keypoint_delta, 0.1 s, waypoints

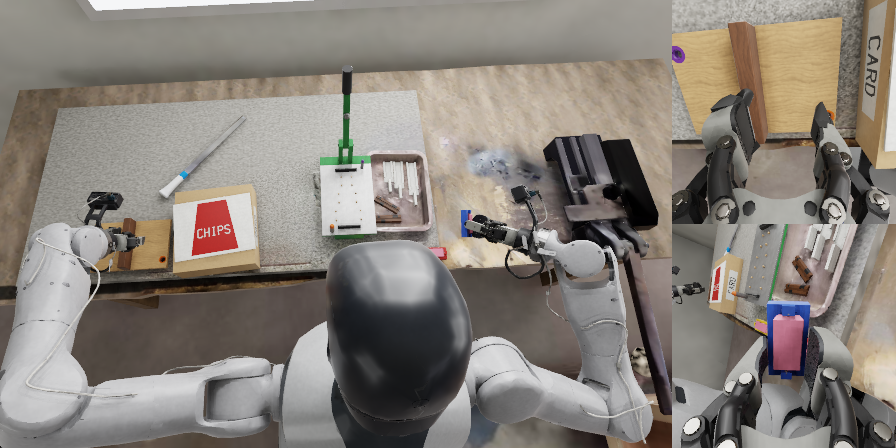R 333 866 310, -77 43 47, 59 76 28, 34. L -548 917 288, -6 93 36, 100 7 0, 49. Camera 1015, -1 94 34, 100 1 0

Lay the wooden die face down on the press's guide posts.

R499500500507509503493491496 L451509492515498500505506492
